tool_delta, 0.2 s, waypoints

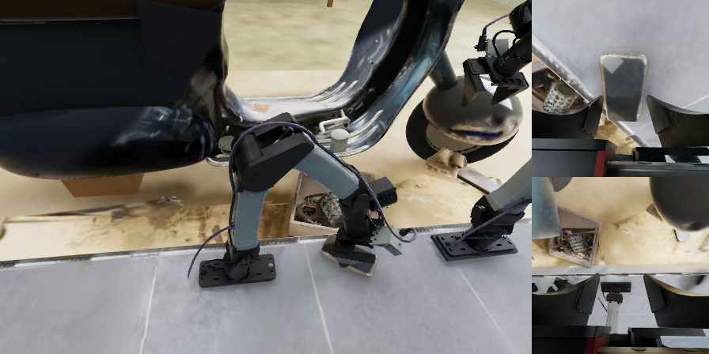R 609 355 676, -5 89 45, 99 0 11, 87. L 234 654 371, 32 92 -22, -48 -4 -87, 86. Camera 593, 0 70 72, 100 0 0

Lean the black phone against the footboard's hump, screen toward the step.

R500500500 L498496508501500501501
